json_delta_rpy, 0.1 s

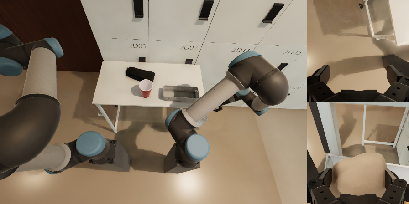R 394 -462 -109, -14 84 -53, 99 17 -1, 73. L 339 549 265, 8 -2 -100, -24 -97 0, 85. Camera -149 -33 929, 47 0 -88, 3 -100 2

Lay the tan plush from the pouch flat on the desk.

{"right": {"position": {"x": 0.0, "y": -1.2, "z": 5.3}, "grip": 0.38}}
